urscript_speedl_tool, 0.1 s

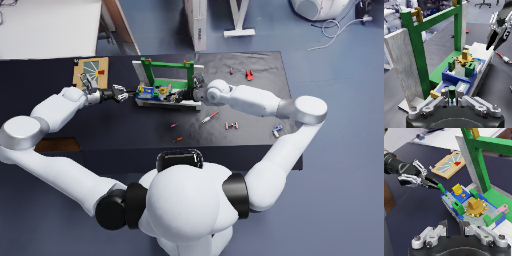R -139 1003 519, -80 56 21, 49 41 77, 23. L -299 1026 561, 78 51 37, 42 1 -91, 11. Camera 1167, -1 94 34, 100 1 0

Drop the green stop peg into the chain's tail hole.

speedl(in_tool([0.000, 0.000, 0.000, 0.00, 0.00, 0.00]), a=5) # right
rq_move(189) # right
speedl(in_tool([-0.007, -0.004, 0.003, 0.00, 0.00, 0.00]), a=5) # left
rq_move(255) # left
